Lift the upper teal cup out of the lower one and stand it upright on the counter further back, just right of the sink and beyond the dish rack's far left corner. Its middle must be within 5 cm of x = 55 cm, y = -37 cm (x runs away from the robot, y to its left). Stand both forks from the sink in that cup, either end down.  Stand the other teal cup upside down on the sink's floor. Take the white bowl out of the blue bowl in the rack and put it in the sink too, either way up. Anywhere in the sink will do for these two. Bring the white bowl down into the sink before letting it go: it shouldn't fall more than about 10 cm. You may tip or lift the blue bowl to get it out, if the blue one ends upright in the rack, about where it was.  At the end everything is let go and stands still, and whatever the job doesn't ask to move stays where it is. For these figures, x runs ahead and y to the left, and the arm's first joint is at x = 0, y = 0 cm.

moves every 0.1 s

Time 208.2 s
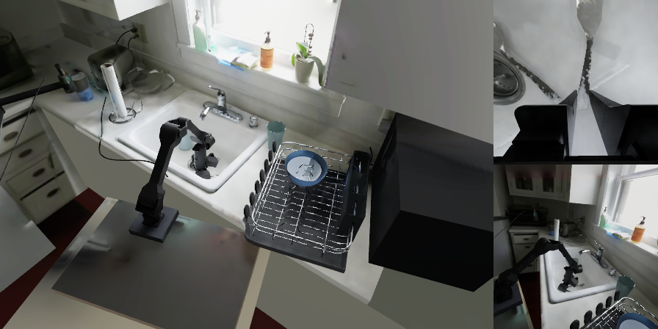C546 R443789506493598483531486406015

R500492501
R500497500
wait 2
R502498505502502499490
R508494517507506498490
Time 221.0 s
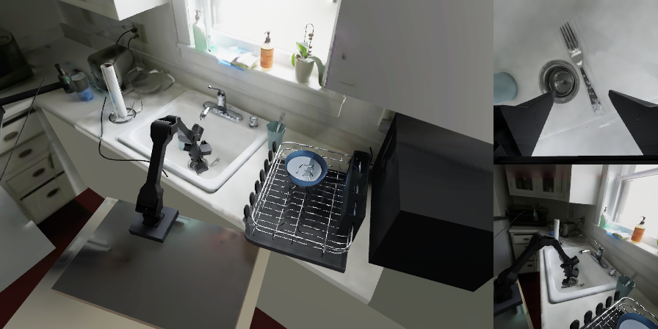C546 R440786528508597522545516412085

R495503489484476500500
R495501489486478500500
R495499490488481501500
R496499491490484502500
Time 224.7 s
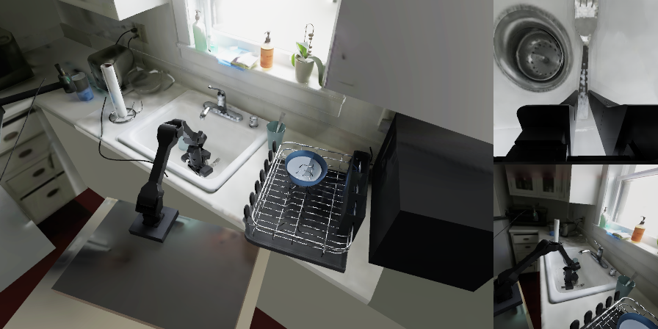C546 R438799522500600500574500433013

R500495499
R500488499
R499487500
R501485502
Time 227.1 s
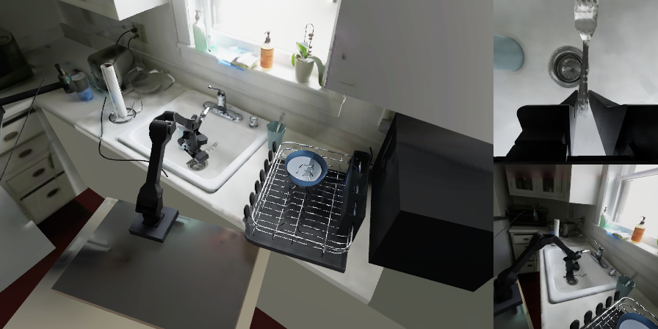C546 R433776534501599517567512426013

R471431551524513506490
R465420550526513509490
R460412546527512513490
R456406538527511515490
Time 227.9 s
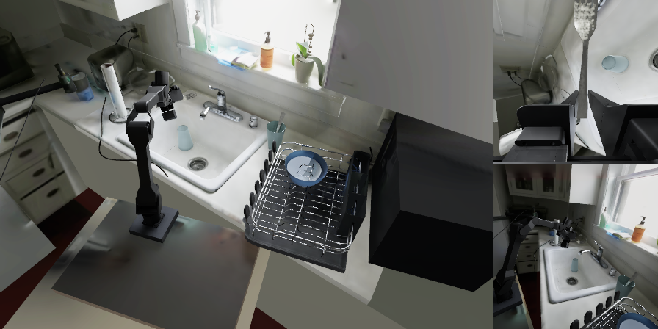C546 R402710561483565574527576441013

R474447499511501513490
R484468498507500508490
R494487499503500503490
R499498500
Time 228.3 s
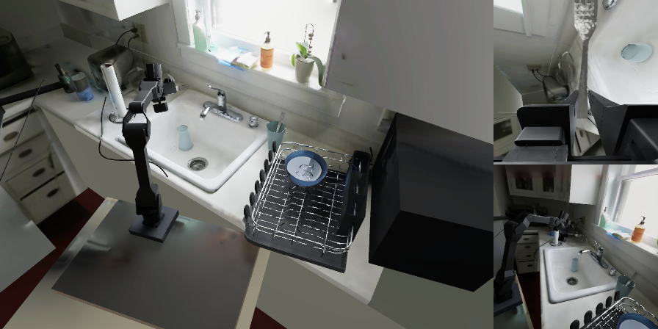C546 R396698561477556580519583447013

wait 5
R503500501500501501490
R511497504500504503490
R525496507501509507490
R538493509502513510490
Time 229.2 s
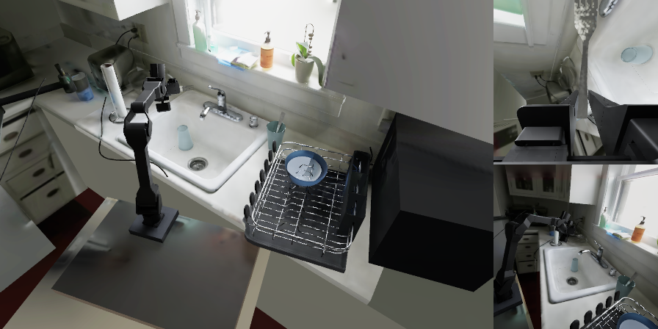C546 R403697563481554582510584447013

R550493510502517514490
R560490510503520517490
R568488509505522519490
R577487506506524520490
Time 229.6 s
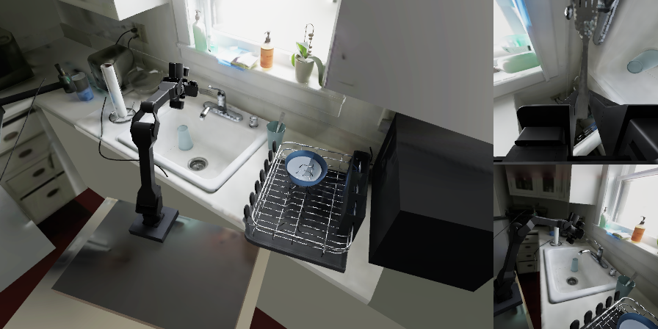C546 R428694568495547588475585453013

R584486501508525522490
R588485495510525523490
R591485489511525523490
R593484482512525523490
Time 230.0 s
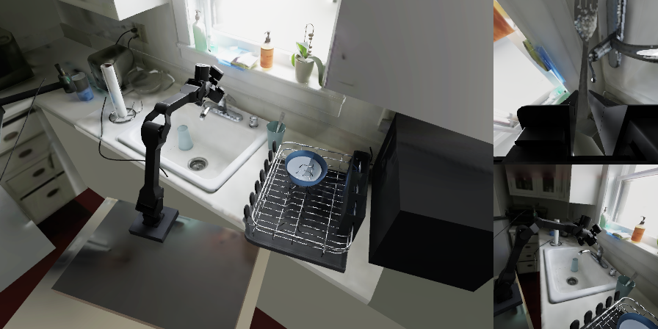C546 R464688565515536592436575481013

R591485475514524522490
R588485470515523521490
R583486466516521520490
R576486462516519518490
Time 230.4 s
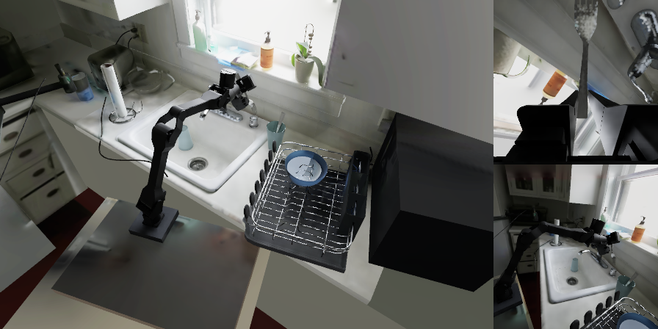C546 R499683553537525590418553519013

R568487461515517516490
R559488462514514513490
R549490465512512511490
R539492470510510508490
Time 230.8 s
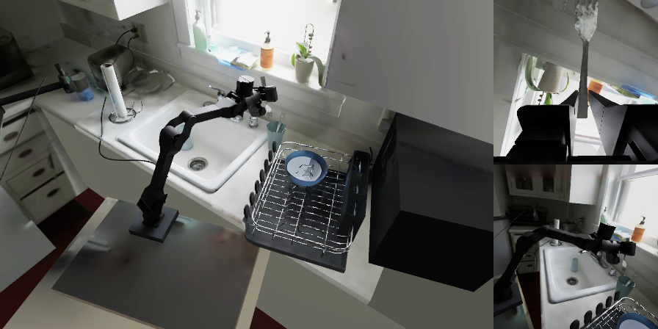C546 R522678539551517584416532544013

R528495477508507506490
R516497487505504504490
R506498495
R501499499
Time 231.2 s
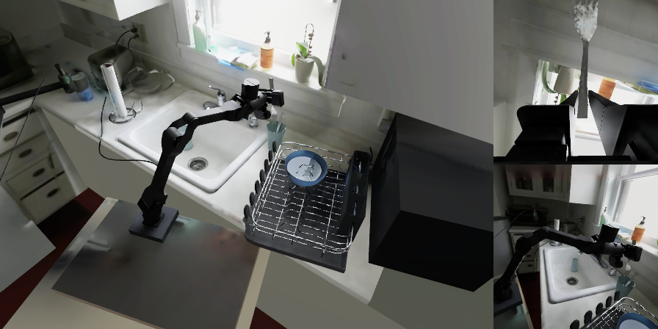C546 R528677534555514582418525551013

hold
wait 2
R502507501
R504526503
R506550504
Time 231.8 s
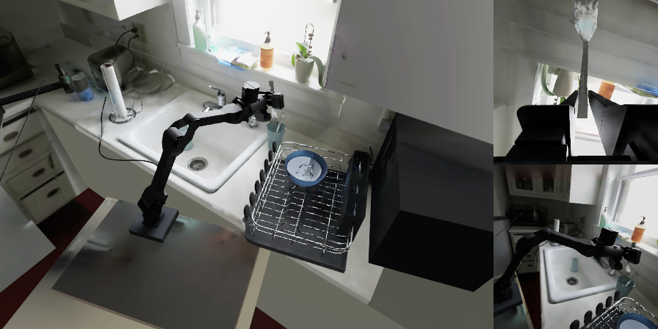C546 R529684535555514582418526551013

R505566503
R501569501
R498557498
R497537497
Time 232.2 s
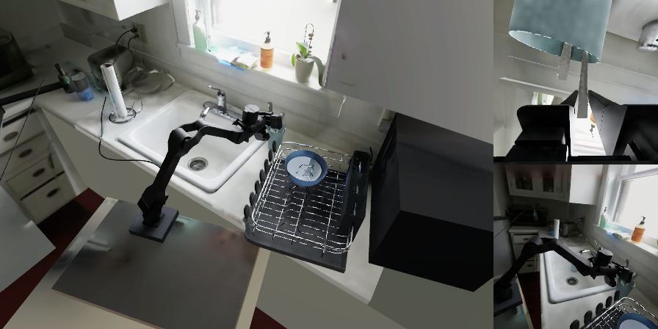C546 R528708535555515582418525551013

R498514498
R500502499
hold
hold
hold
R500498500
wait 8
R500500500500500500518
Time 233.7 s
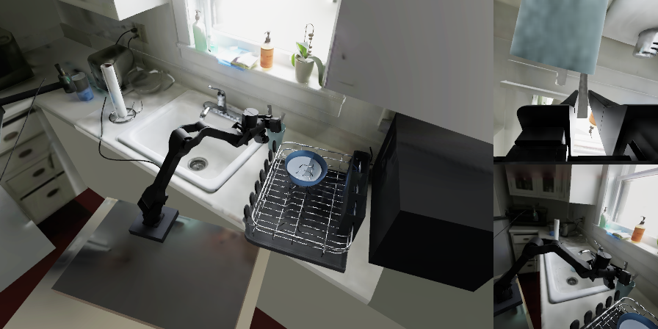C546 R528710534555514582418525551013

R500500500500500500518
R500499500500500500517
hold
R497498495
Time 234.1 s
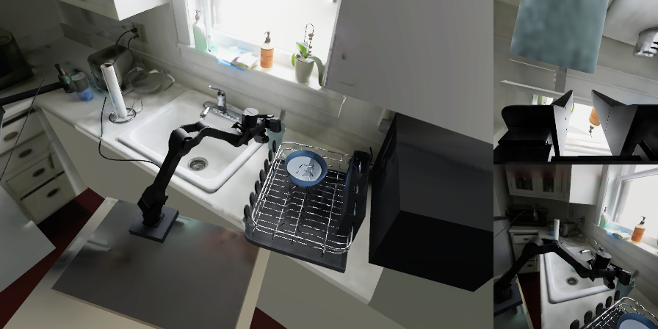C546 R528710534555514582418525551029

R494496491
R495498492
R496498493
R495497492
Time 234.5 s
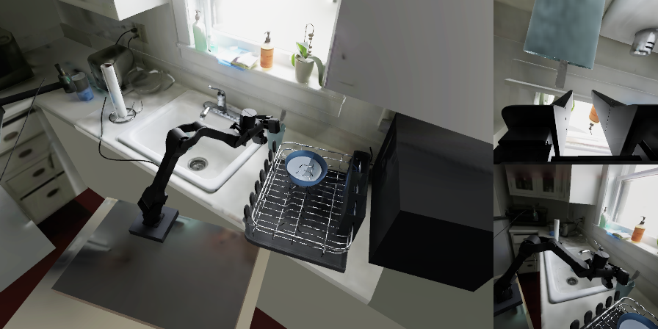C546 R526708531555514582418525551029

R495496492
R495495492
R494493491
R495495494
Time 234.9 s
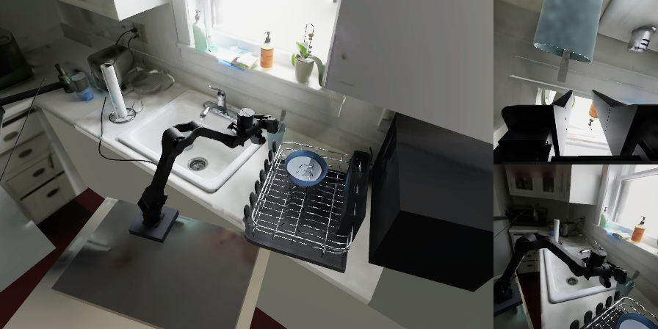C546 R524706528555514582418525551029

R495495493
R494494491
R496495493
R496495494
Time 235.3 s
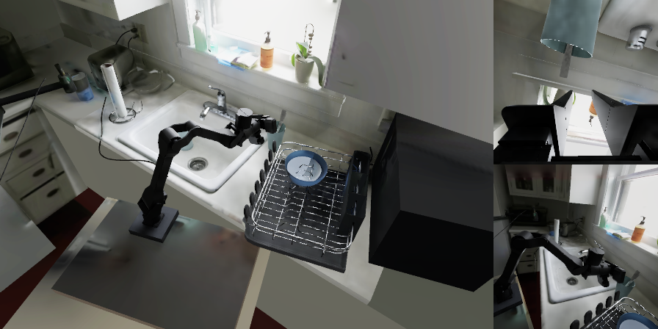C546 R522703525555514582418525551029

R494494492
R495495494
R498499498
hold
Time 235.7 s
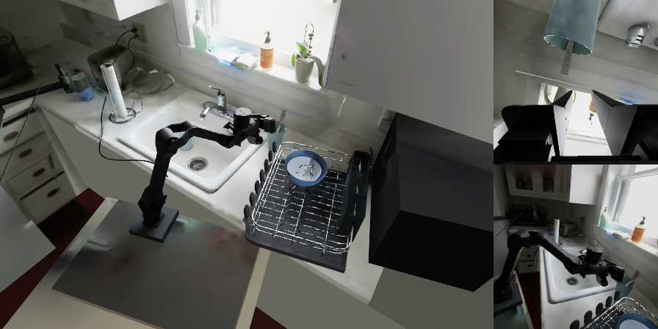C546 R521702523555514582418525551029

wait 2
R500501499499500500500
R500501499497500498500
R502500500496500496500
R503499500494500494500
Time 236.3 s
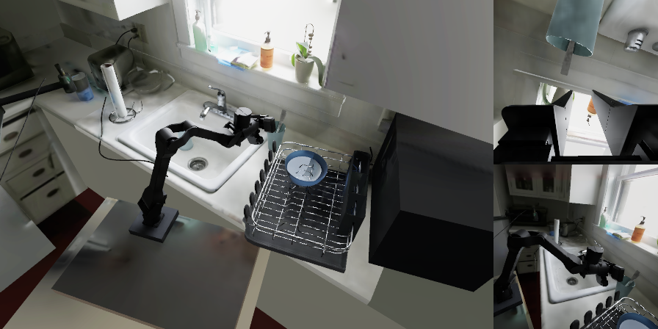C546 R521702523555515582418530549029

R504500499492500492500
R504500499490500490500
R505499498488501489500
R506500498486501488500
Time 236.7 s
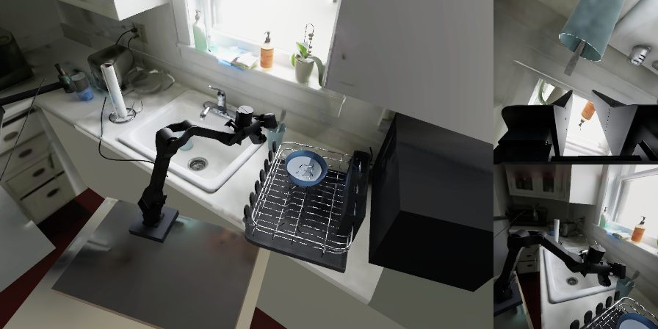C546 R523702522557520580424548543029

R506499498484500487500
R506499497483499486500
R506500497482499485500
R507500496481498484500
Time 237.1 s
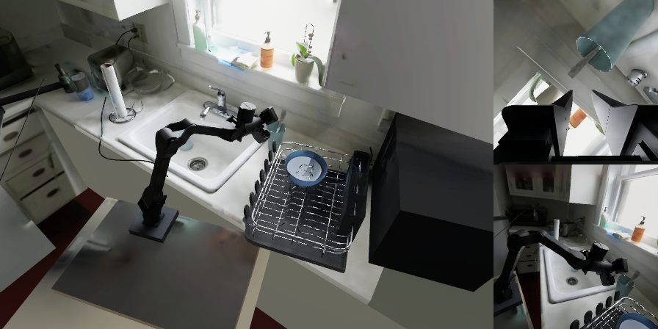C546 R525702521560526576435571527029

R506500496480498484500
R505499495479497484500
R506500494478497484500
R505499494478496484500
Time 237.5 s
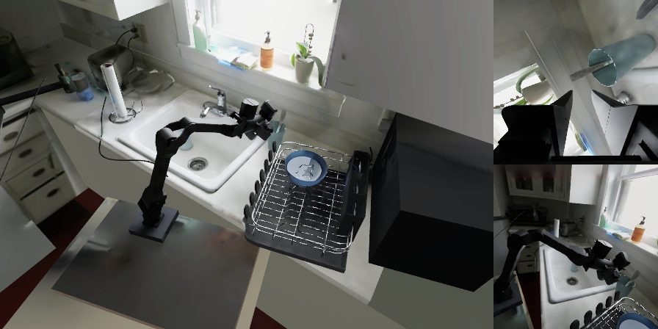C546 R527702520562534571452588499029

R504499494477496485500
R504498493477495485500
R503499493478494485500
R502498493478494486500
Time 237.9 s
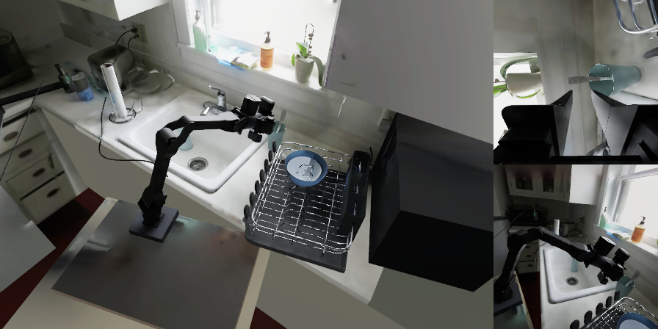C546 R528702517564542564472591468029

R502498492479494487500
R502498492479493488500
R501499493480493489500
R500498493481493490500
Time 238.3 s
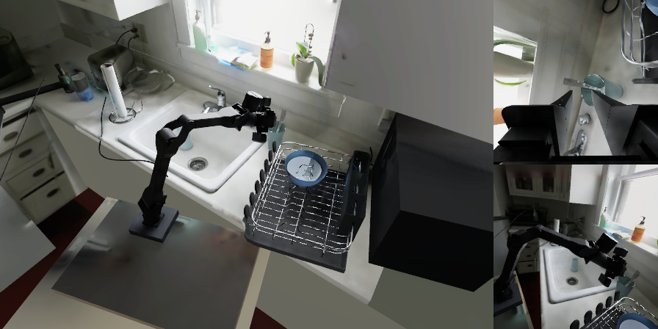C546 R529702514565549558492581441029

R500499494483494491500
R500498494485494492500
R500499494487495493500
R500499495489495494500
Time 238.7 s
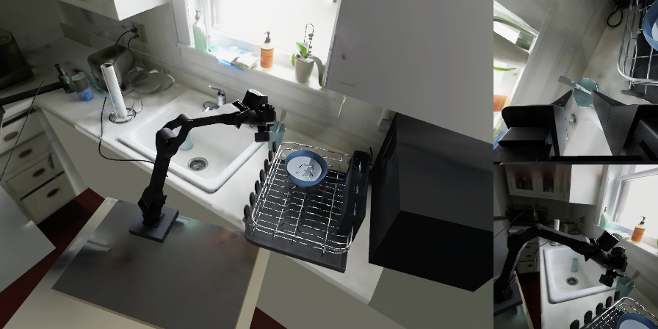C546 R529701511565553554506568427029

R500498496491496495500
R500498497493497497500
R500499498496499498500
hold
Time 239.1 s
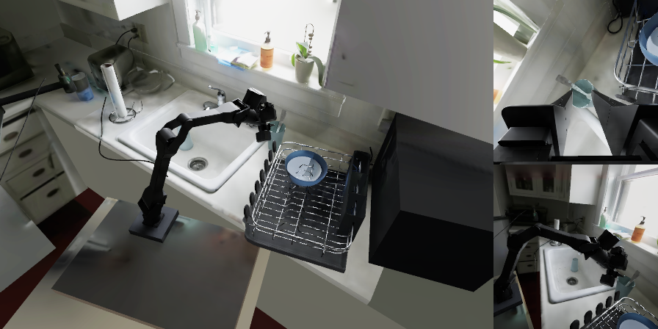C546 R529701510565555552511561422029

hold
hold
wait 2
R509503487497502499500
R533512453490507497500
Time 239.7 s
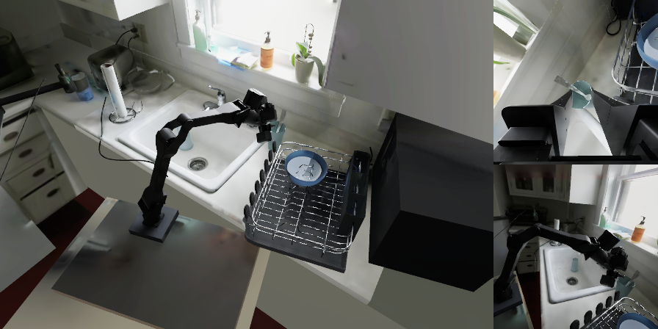C546 R532702506567556549510559420029

R556521408481512496500
R564528374475515497500
R553528364473515499500
R536524379477513501500
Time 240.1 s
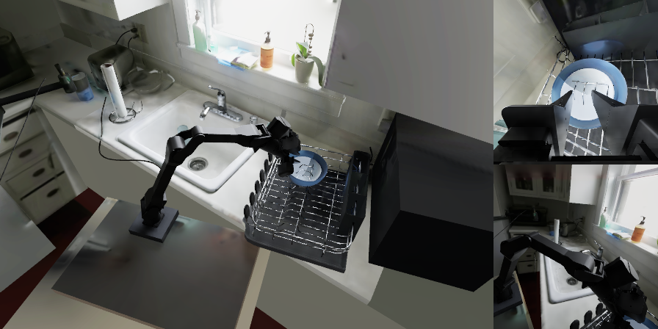C546 R554712458575564516495529405029

R518515420485507501500
R506507467494502501500
R500502496
R500500503
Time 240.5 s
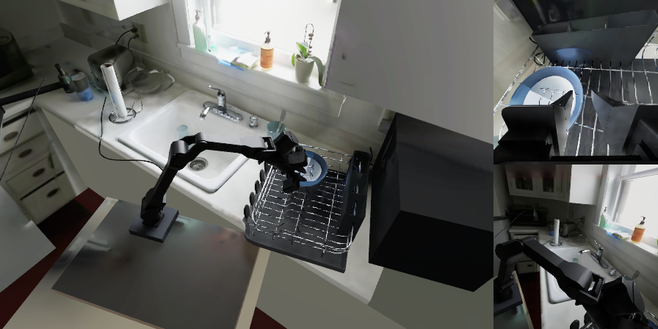C546 R557714444575566507491520403029

hold
hold
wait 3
R503505501
R506510503
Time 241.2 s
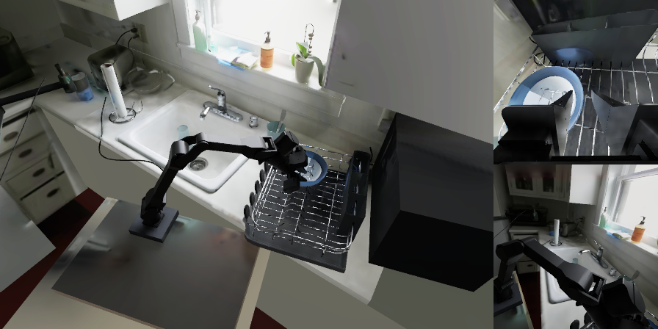C546 R558716444575566507491520403029

R504508502
R504508502
R506510502
R505507502
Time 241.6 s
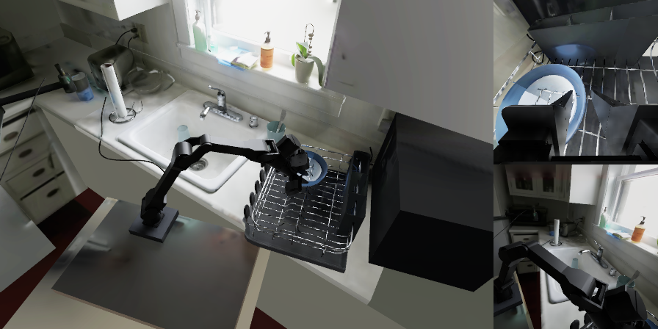C546 R559720445575566507491521403029

R504508501
R505510501
R504508501
R503511501
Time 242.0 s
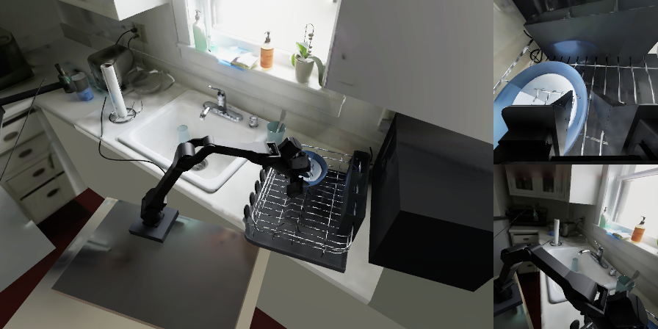C546 R561723446575566507491521403029

R504511500
R503509500
R500504500500500500471
R500500500500500500471
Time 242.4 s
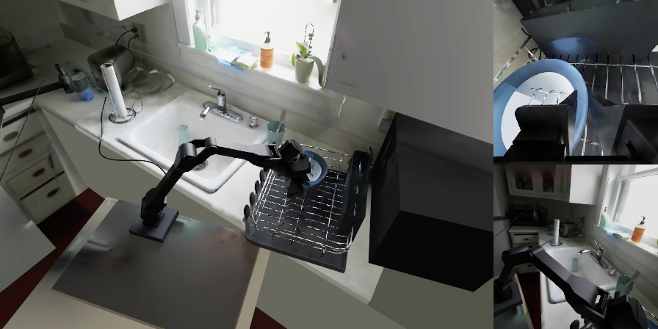C546 R562725446575566508491521403008

R500500500500500500486
hold
R499502500
hold
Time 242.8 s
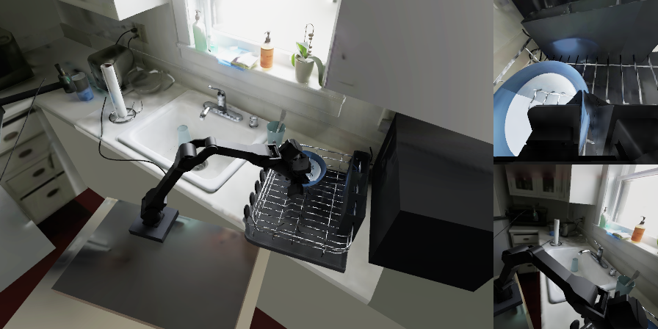C546 R562725446575566508491521403001

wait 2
R499494500
R498489500499500499499
R497485500
R497484500500501498500
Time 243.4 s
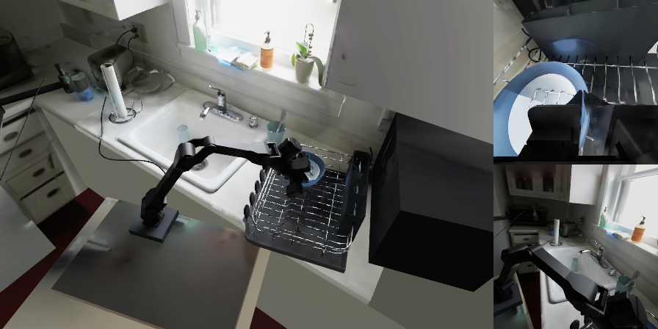C546 R561723446574567506491519402001

R498482501
R498480501501501497500
R498479500
R498482500
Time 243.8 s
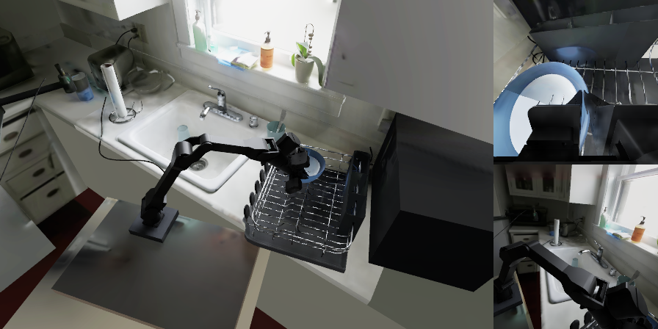C546 R560718446576565506491520402001

R498483500500500498500
R498482501
R497480501500500497500
R498481501500500497500
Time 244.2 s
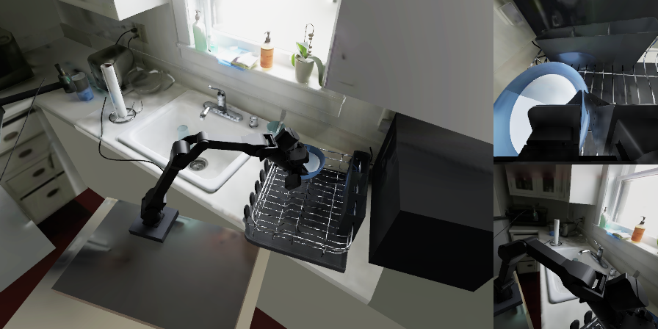C546 R559712446577564506491520402001

R499487501
R500493501
R500495501
R501495500
R500496500
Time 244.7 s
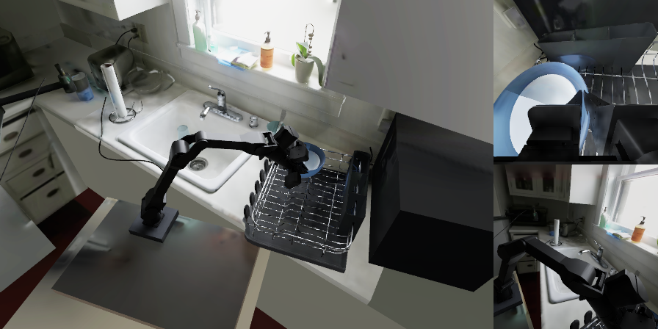C546 R559710446577563506491520402001

R501496500
hold
hold
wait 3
R497495505501499499500
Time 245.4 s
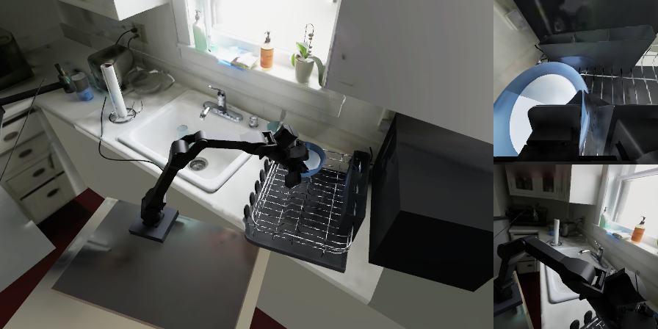C546 R559709446578563506491520402001

R488482521501495496500
R475465540502489492500
R460450556503484487500
R446442563504480484500
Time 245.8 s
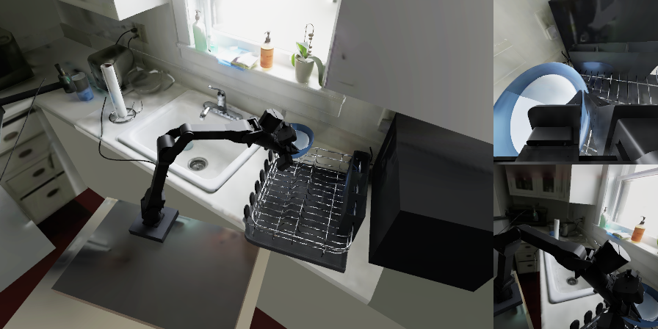C546 R547694463583552521510523403001

R433441563505478484500
R424443558506478484500
R420447549506479483500
R422456539506480484500
